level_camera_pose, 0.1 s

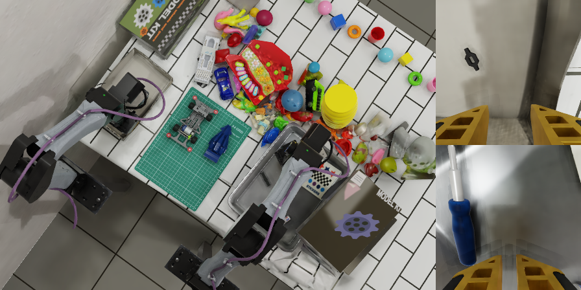R 221 1396 84, -1 100 2, 44 2 -90, 8. L -251 1375 209, 1 100 1, 81 0 -59, 32. Camera 1422, 1 100 10, 100 -1 0
R555849271499600502544502410008 L437844302501600501581500441032

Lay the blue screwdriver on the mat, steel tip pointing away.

R557841272494599514540515409014 L436841307501600500586500450031
